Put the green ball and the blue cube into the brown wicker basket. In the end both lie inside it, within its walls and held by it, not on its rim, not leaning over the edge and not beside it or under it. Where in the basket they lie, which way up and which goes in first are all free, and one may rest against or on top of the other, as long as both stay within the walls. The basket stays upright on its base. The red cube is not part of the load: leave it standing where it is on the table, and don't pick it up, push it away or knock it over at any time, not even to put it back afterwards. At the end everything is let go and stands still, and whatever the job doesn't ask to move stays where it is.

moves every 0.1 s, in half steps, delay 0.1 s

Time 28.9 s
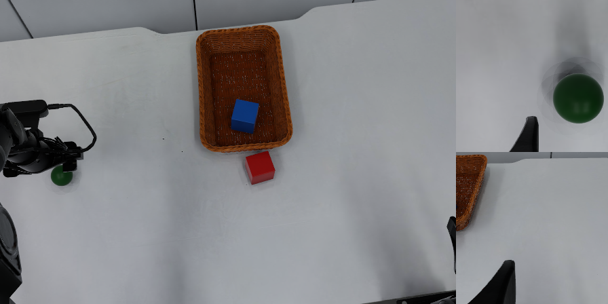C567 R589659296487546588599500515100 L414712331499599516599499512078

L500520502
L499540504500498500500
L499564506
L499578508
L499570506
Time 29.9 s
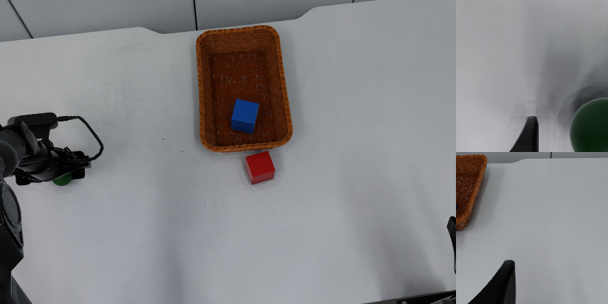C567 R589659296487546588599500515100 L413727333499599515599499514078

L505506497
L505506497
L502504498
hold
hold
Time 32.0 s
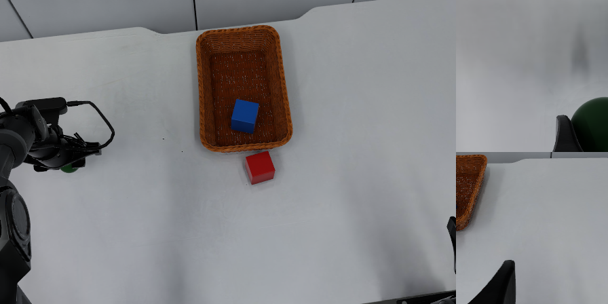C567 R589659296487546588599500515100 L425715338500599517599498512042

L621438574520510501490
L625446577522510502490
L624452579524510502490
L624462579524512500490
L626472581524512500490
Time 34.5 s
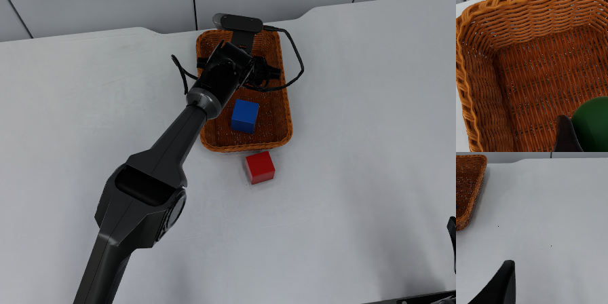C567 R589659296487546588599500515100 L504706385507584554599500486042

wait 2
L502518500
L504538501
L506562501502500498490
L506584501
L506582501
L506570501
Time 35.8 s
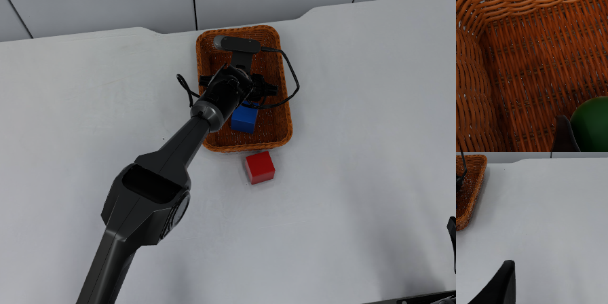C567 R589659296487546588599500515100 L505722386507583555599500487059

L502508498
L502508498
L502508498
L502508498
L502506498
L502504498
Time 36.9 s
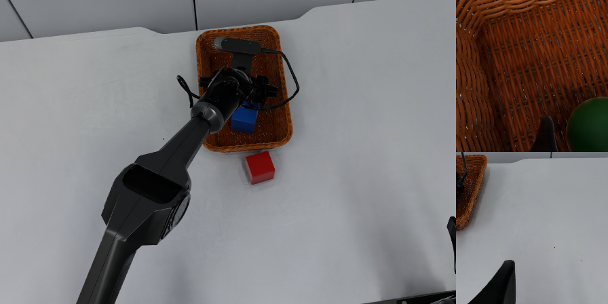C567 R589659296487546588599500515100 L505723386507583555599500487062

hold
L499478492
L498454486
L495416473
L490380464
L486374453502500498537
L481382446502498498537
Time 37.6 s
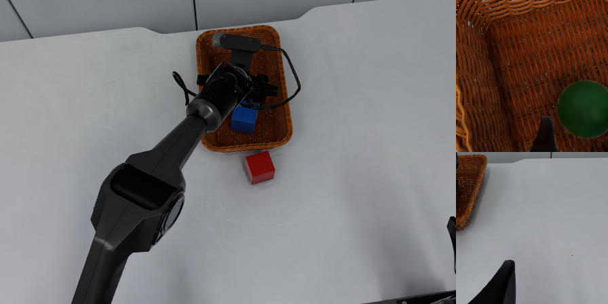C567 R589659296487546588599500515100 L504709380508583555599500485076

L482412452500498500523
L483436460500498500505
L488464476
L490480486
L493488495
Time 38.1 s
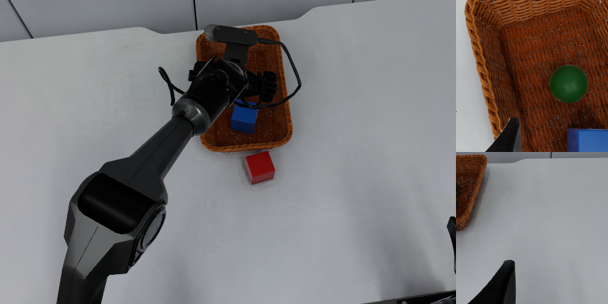C567 R589659296487546588599500515100 L502698373509583555599500485098

L494488499
L496486499
L496484501
L496488499
L496492499
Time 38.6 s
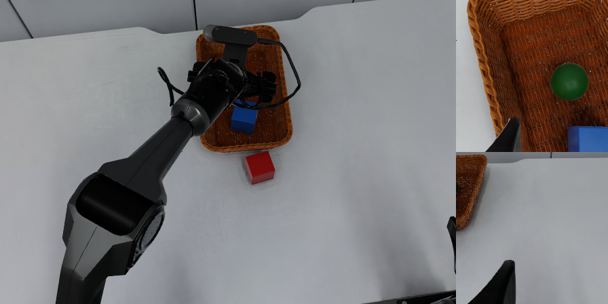C567 R589659296487546588599500515100 L501697372508583555599500486098

L498496500
hold
hold
hold
hold
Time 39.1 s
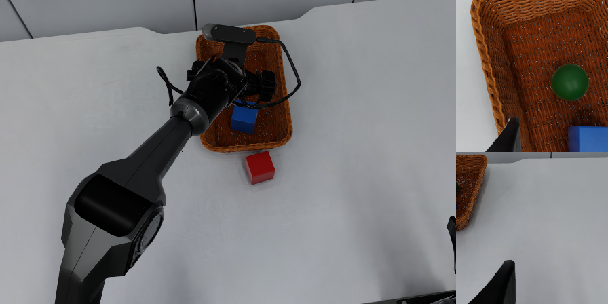C567 R589659296487546588599500515100 L501697372508583555599500486098

hold
hold
hold
hold
hold
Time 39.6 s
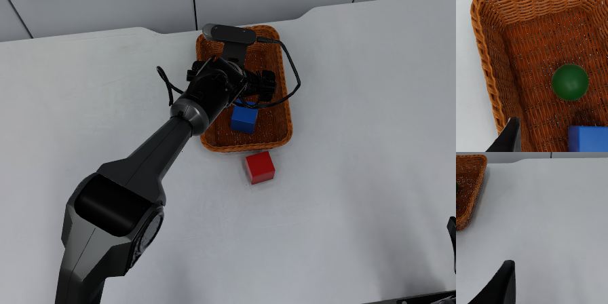C567 R589659296487546588599500515100 L501697372508583555599500486098

hold
hold
hold
hold
hold
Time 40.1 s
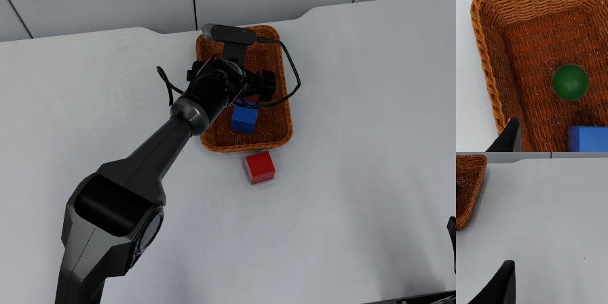C567 R589659296487546588599500515100 L501697372508583555599500486098

done
